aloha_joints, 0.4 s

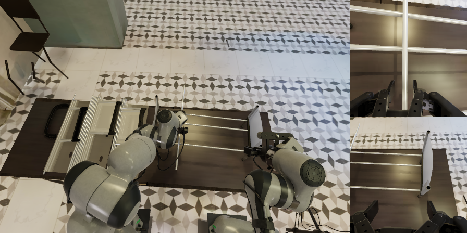R joints -7 -64 -5 -160 -1 125 -10, 350 -343 390, 49 -2 -87, -1 -100 2, 90. L joints -29 6 2 -136 -17 157 -12, 509 13 143, 20 -22 -95, -4 -98 22, 37. Camera 65 35 1175, 48 1 -88, 6 -100 2
[-0.504, 0.103, 0.036, -2.373, -0.290, 2.735, -0.206, 0.42, -0.114, -1.111, -0.087, -2.785, -0.016, 2.176, -0.175, 1.00]

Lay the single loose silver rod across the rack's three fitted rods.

[-0.500, -0.065, 0.039, -2.345, -0.196, 2.536, -0.301, 0.42, -0.114, -1.111, -0.087, -2.785, -0.016, 2.176, -0.175, 1.00]
